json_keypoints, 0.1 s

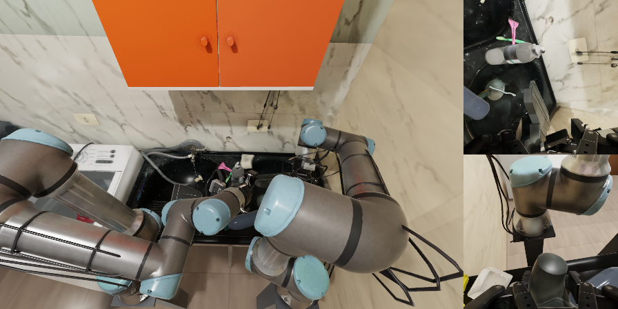R 285 -318 261, -61 14 -78, 18 98 3, 53. L 267 -126 369, 68 -41 -60, 52 -30 80, 68. Camera -120 -48 971, 67 0 -75, 2 -100 2
{"right": {"points": [357.6, -334.3, 355.0, 278.4, -353.5, 259.8, 291.4, -282.1, 262.2]}, "left": {"points": [185.0, -76.9, 441.7, 290.0, -139.6, 404.4, 243.7, -113.1, 334.0]}}

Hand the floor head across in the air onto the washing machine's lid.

{"right": {"points": [307.2, -319.7, 408.2, 225.5, -294.5, 322.4, 240.7, -265.0, 323.1]}, "left": {"points": [204.9, -93.0, 422.7, 308.8, -158.0, 386.3, 264.0, -130.0, 315.6]}}
